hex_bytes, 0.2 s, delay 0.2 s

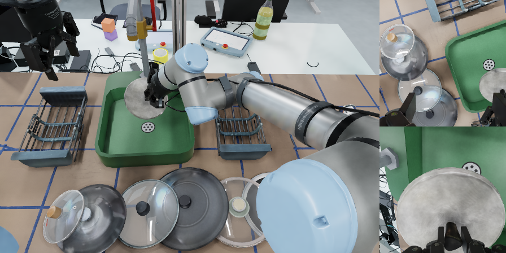R -126 615 615, -48 80 37, 16 50 -85, 22. L -288 390 478, 0 100 0, 25 0 97, 87. Camera 869, 2 79 62, 100 -3 0

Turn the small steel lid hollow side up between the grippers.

71687B707A2677B6A2FF26669548F78BE7AD58E664
